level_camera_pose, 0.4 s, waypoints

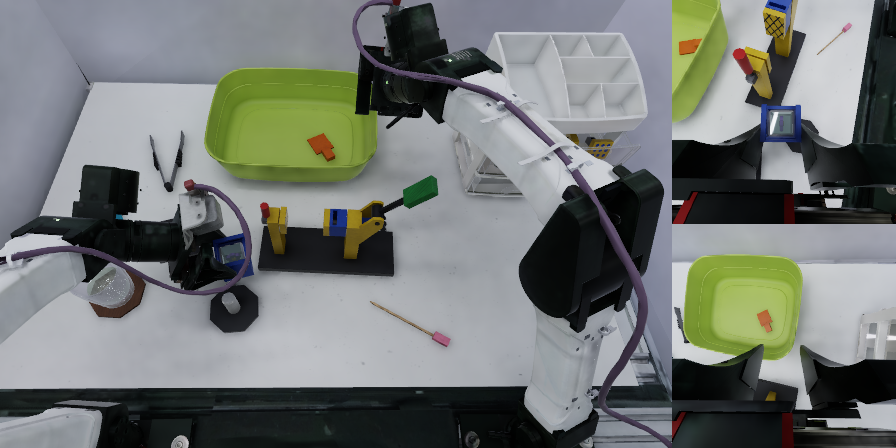R 88 510 530, -19 66 73, 98 16 11, 59. L -161 592 269, 83 51 23, 28 -3 -96, 54. Camera 704, 2 87 49, 100 -3 0
R522628382481566573598516511059 L460648317583551523528497404054

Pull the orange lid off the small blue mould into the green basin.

R537619375495570571597522486060 L461648322583551523527499404012
